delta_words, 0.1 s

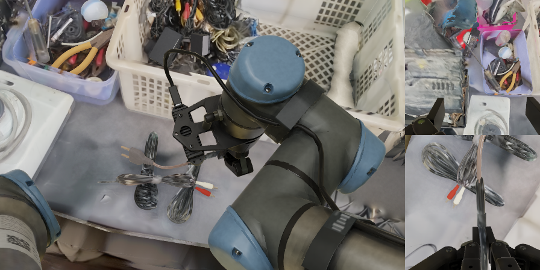R 116 690 305, -1 99 11, -34 -11 93, 9. L -307 362 450, 10 87 48, 98 -1 -19, 88. Camera 797, 10 90 43, 99 -12 0

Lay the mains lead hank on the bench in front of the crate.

R right 53 down 6 near 9 tipnear 2 ccw 24 close 9
